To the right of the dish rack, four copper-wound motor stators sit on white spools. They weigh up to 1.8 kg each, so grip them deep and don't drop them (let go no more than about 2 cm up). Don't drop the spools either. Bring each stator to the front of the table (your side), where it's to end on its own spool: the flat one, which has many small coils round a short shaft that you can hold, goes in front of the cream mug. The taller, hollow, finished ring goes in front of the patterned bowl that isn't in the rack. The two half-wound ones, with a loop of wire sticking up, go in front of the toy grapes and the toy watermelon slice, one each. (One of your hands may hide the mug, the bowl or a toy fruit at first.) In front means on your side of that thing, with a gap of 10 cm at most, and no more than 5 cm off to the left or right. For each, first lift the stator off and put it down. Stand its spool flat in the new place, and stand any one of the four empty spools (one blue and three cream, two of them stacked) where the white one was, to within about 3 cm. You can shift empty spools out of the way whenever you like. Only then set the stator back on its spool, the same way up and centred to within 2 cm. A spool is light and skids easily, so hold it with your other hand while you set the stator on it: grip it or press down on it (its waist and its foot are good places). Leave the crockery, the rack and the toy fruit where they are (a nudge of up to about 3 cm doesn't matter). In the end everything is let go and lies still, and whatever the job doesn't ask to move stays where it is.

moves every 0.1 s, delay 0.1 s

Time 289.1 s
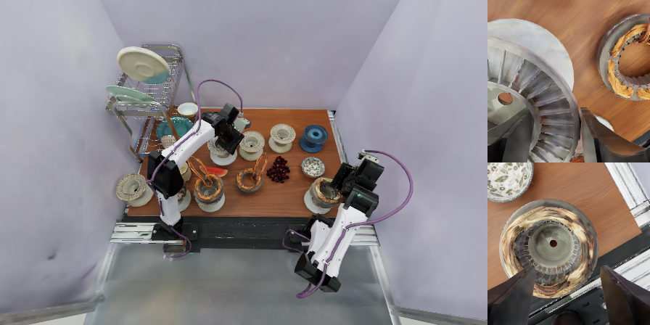C560 R598680337535571561587500450057 L487696385528592526572497431037

L516465472506504498490
L519464468506505498490
L516466472506504498490
L517467472507504497490
L517470473507503497490
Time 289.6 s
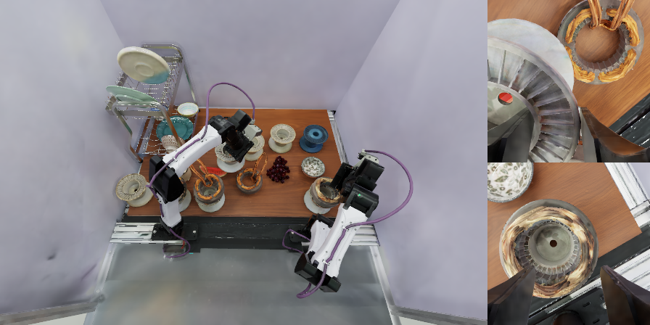C560 R598680337535571561587500450057 L496691373530593522566497425037

L520471469507504497490
L517472474506504497490
L518474473507504496490
L518475474507503496490
L521478470507504496490
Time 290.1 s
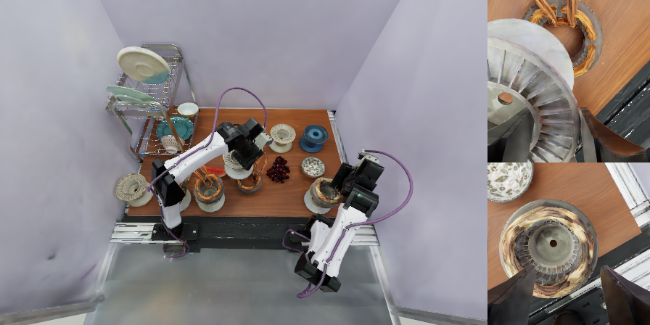C560 R598680337535571561587500450057 L505688361532592521560497420037

L518479474506504496490
L517480474506503495490
L517482475507503494490
L521484471507503494490
L519485475507503494490
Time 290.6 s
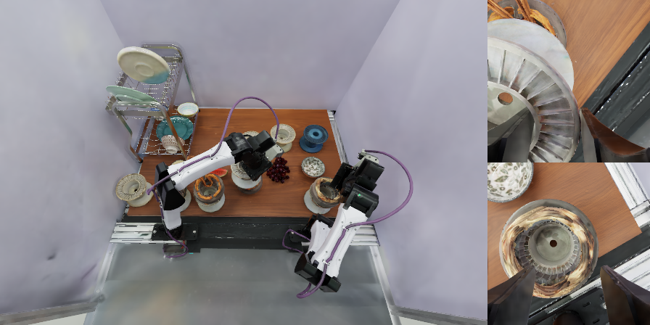C560 R598680337535571561587500450057 L513688348534592519554498416037

L518489475507503493490
L517493476508502492490
L519497472508502491490
L517494476507502491490
L521494478507502489490
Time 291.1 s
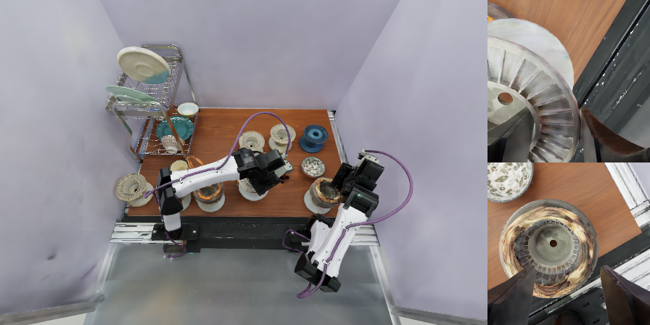C560 R598680337535571561587500450057 L520691334536591518547499412037

L524495481508502488490
L527500478509502488490
L522495483508502489490
L528496490507503488490
L534499498507503488490
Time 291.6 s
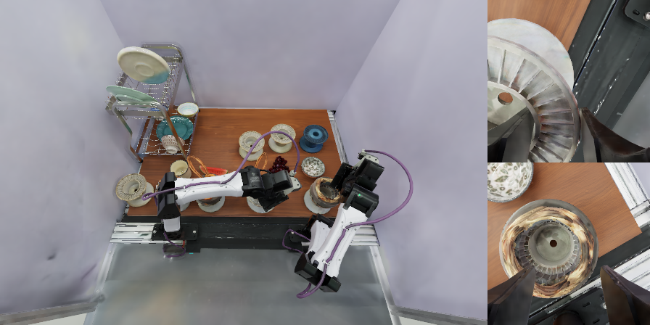C560 R598680337535571561587500450057 L527696323542589518541499409037

L531501503507503489490
L536510508506505492490
L540516512505506495490
L544518517505508496490
L545517521503507497490
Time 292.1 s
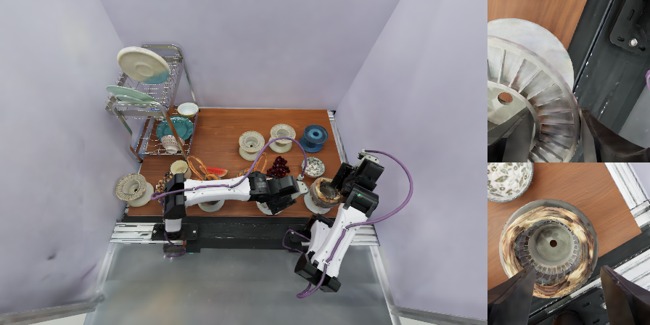C560 R598680337535571561587500450057 L537701322547587517537499407037

L542514522502507498490
L537511525502505499490
L525505521502504499490
L513508515501502502490
L505508510501501505490
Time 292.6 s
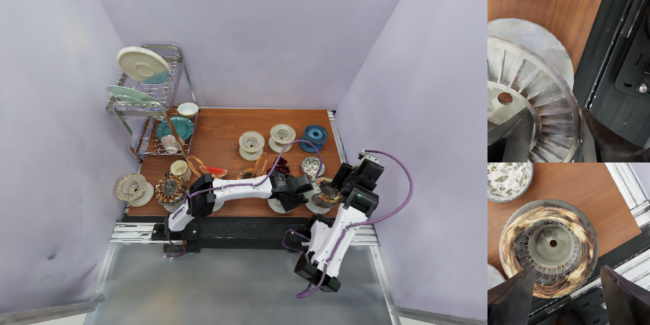C560 R598680337535571561587500450057 L551712327545588514532499405037

L505508510500500505490
L505509510500500505490
L501507509500499505490
L499504509501499503490
L499500509
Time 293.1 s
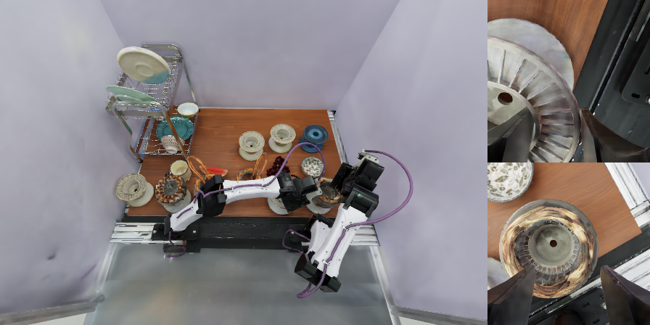C560 R598680337535571561587500450057 L553719328538592512532499405037

L499499509
L499501509502499499490
L499504509
L499504509
L500503509
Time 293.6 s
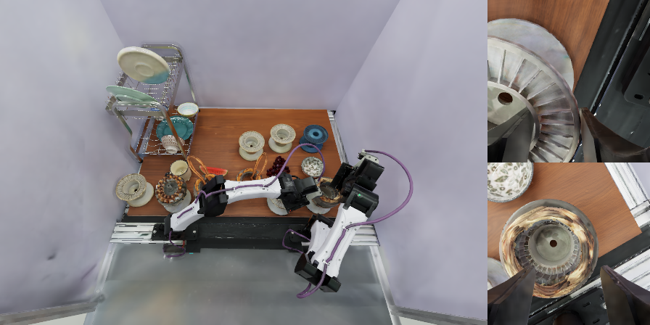C560 R598680337535571561587500450057 L553720328537592511532499405037

L501501509
L500501508
L500501509
L500500508
L499500507
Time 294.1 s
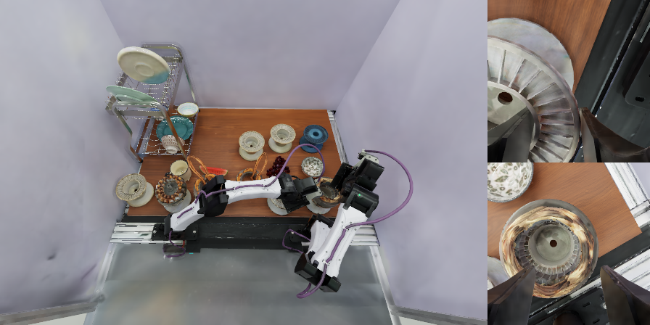C560 R598680337535571561587500450057 L553721328537592511532499405037

L499500507
L499500506
L499500506
L498500505
L497500503
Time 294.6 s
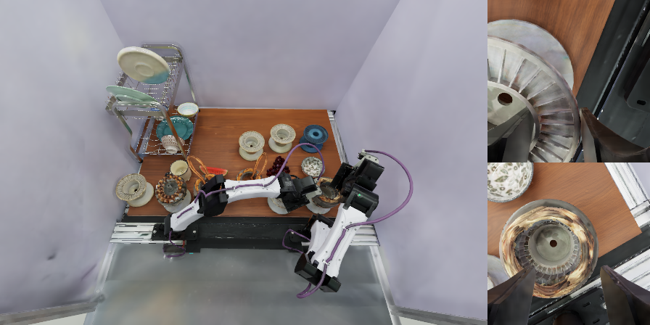C560 R598680337535571561587500450057 L554721329539591512532499405037

L497500501
L497500501
L497500501
L497500501
L497500501
L497500501
L497500501
L497500501
L497500500
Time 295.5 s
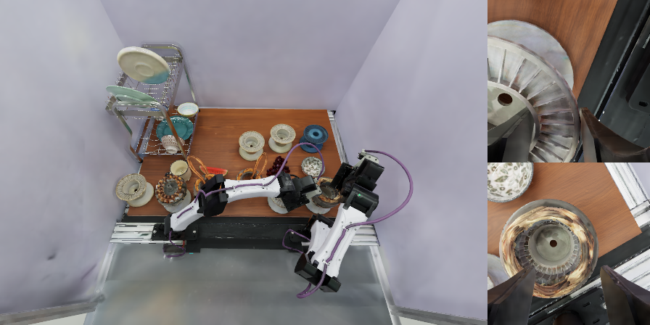C560 R598680337535571561587500450057 L554721330539591512532499405037

L497500500
L497500500500500502521
L497500500500500502521
L497500500500500502520
L504499496
L509498493498501497500
L510497492498501496500
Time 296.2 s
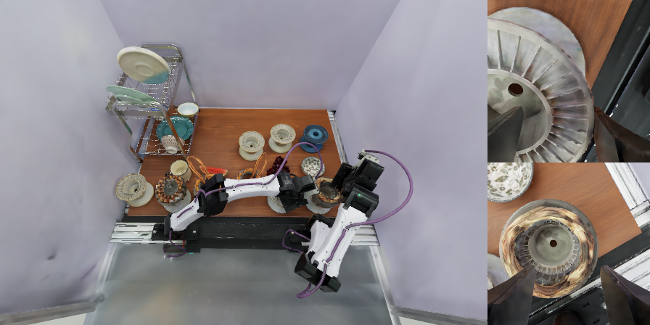C560 R598680337535571561587500450057 L550721332534593515533503406057

L510498493498501496500
L509486495498501495500
L508474496499501493500
L507461496500499492500
L502453496501498492500
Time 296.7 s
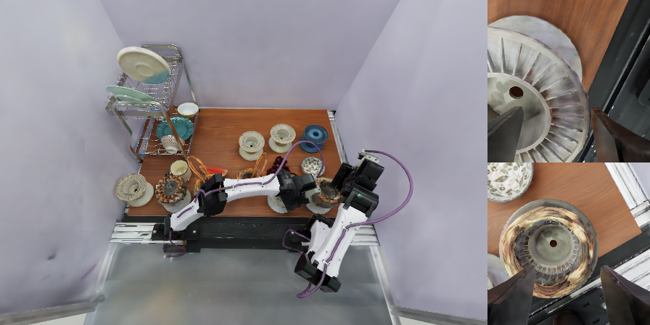C560 R598680337535571561587500450057 L552719332537592515533502406057

L486451498501492494500
L472450499501486494500
L472458498501487495500
L463467500501486497500
L460477503501486498500
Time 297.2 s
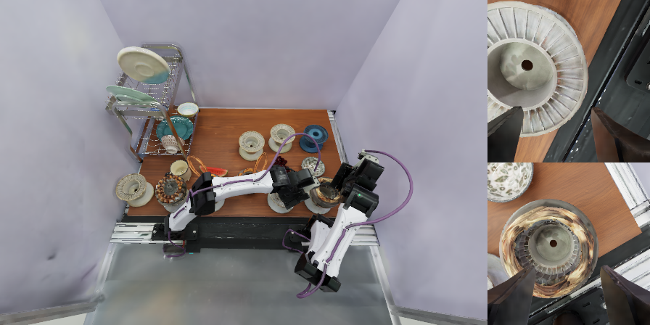C560 R598680337535571561587500450057 L548706331541589518540500409057

L451487505500485500500
L463486505501488499500
L466480508502487496500
L465479510502487495500
L454484508502486497500
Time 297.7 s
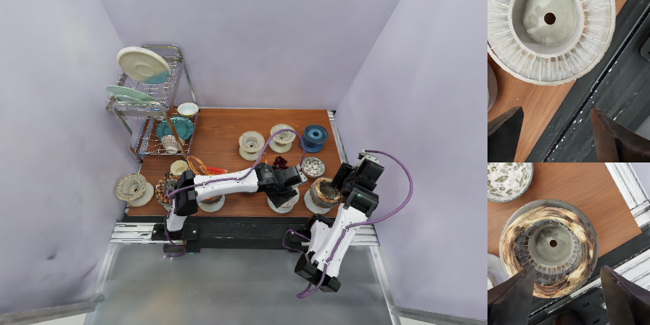C560 R598680337535571561587500450057 L534702331537590522551501414057

L463485508502488497500
L464483508502487497500
L462485508502487497500
L452489507501486499500
L458491507501488500500
